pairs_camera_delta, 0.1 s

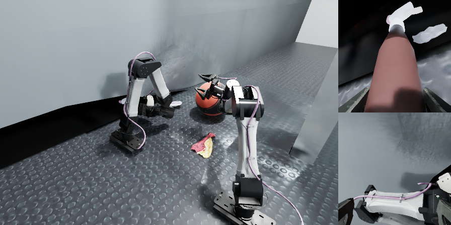R 157 -159 1012, -82 -47 31, -13 70 70, 82. L -182 -13 1175, -75 -2 66, 65 14 74, 51. Camera 691, 0 -84 -54

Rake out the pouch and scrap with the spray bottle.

R: position x=+0 y=+0 z=+0 grip=+1 | L: position x=-12 y=+4 z=+7 rotation rx=-1.5 ry=-2.5 rz=-2.6 grip=-40
